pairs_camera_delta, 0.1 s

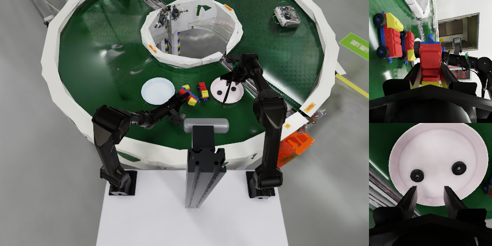R 248 -207 1099, -9 23 97, -99 9 -11, 42. L 13 -125 990, 73 -50 46, 25 -44 -87, 31. Camera 936, 1 -47 -88

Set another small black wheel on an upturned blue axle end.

R: position x=+22 y=-3 z=+15 rotation rx=+0.8 ry=+3.2 rz=+0.8 grip=+1 | L: position x=-5 y=+8 z=+11 rotation rx=-0.7 ry=-2.9 rz=+0.4 grip=-17
